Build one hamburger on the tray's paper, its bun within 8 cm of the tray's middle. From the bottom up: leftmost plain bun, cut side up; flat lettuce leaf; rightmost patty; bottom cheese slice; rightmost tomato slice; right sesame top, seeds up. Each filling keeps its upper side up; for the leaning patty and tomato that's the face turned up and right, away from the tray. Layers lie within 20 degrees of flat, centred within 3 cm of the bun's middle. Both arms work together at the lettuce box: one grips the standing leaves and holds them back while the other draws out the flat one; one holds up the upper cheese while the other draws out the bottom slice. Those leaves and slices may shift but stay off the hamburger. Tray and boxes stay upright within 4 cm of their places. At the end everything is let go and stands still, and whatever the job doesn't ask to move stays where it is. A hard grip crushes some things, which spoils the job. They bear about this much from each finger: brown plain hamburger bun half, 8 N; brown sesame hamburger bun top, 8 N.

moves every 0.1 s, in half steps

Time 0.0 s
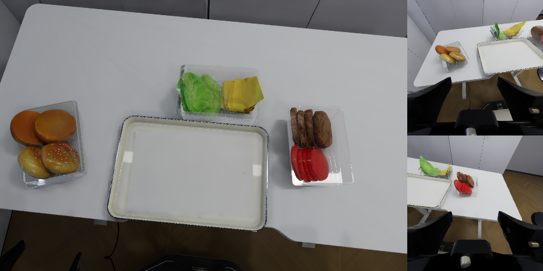C571 R578645226509552585599486498100 L433649242513557581598506480100

R497474515496500503500 L503488514490496500494
R494450530493498505500 L507476527480492500494
R490428543491498508500 L510466539475490499500
R493444534495498505500 L510472529484494499500
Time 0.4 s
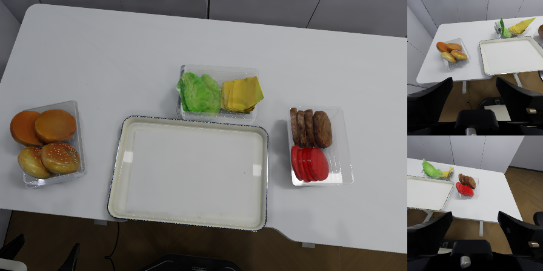C571 R577640229507556583599489499100 L433647245508565576599505485094

R492448542495498503493 L507476537483494495493
R490448553493498504493 L504476550478492494493
R489438566493500505500 L501472565476490491500
R493454548 L500476549484492493500
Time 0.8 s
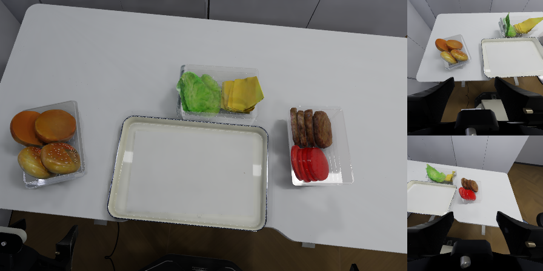C571 R575631236504560580600492501094 L433643252506574567599502489088

R490460553496500503500 L491480555488492490493
R486462564494500501500 L485484566485492487493
R481456577492498502500 L481484579480492484500
R487466558 L491488555485496489500
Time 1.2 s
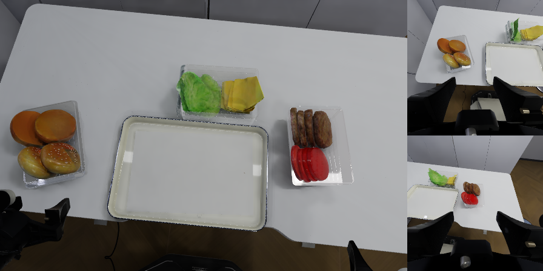C571 R572625246501564577600495503094 L430640263506580560600495496081

R485472560496500501493 L482494553489496488495
R479474569496500501493 L471500559489492486495
R474472583495500503500 L461500571486490482500
R482478563 L474498552491494487500
